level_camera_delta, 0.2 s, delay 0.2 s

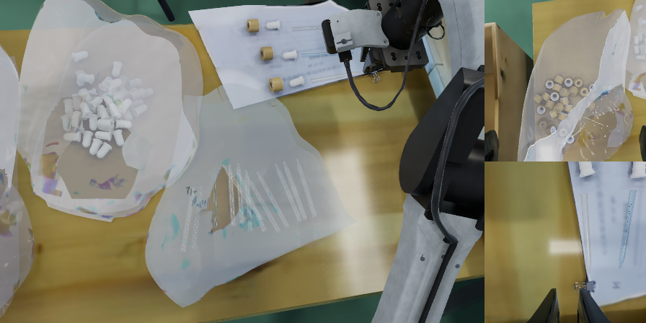R 301 614 502, -7 99 14, -21 -15 97, 15. L -319 394 242, -4 87 49, 100 0 8, 98. Camera 707, 16 88 46, 98 -18 0

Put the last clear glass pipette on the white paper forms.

R522472419509546508500 L500500500500500500501
